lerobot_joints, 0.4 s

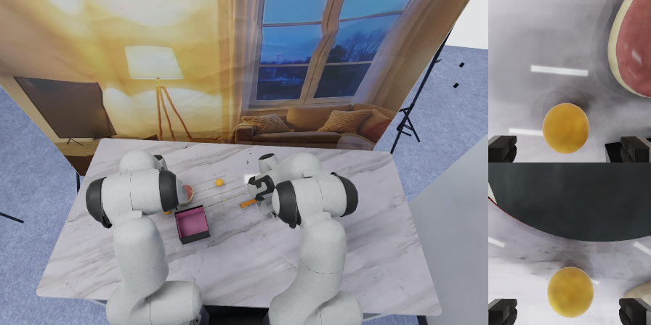R joints 6 32 4 -121 -19 120 34, 447 -183 43, -47 -33 -82, 57 -82 0, 78. L joints 7 25 8 -134 -3 141 52, 424 340 45, -31 -5 -95, 18 -98 0, 78. Camera -106 -9 1217, 57 1 -82, 5 -100 2
{"right_j1.pos": 6.0, "right_j2.pos": 32.5, "right_j3.pos": 3.7, "right_j4.pos": -121.2, "right_j5.pos": -18.5, "right_j6.pos": 119.9, "right_j7.pos": 34.0, "right_grip.pos": 100, "left_j1.pos": 6.7, "left_j2.pos": 25.1, "left_j3.pos": 7.7, "left_j4.pos": -134.2, "left_j5.pos": -2.8, "left_j6.pos": 141.0, "left_j7.pos": 51.5, "left_grip.pos": 100}

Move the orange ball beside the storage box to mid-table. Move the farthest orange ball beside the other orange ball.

{"right_j1.pos": 6.0, "right_j2.pos": 35.2, "right_j3.pos": 3.1, "right_j4.pos": -120.6, "right_j5.pos": -19.1, "right_j6.pos": 121.9, "right_j7.pos": 34.4, "right_grip.pos": 94, "left_j1.pos": 7.5, "left_j2.pos": 29.0, "left_j3.pos": 7.2, "left_j4.pos": -132.7, "left_j5.pos": -3.8, "left_j6.pos": 143.4, "left_j7.pos": 52.6, "left_grip.pos": 93}
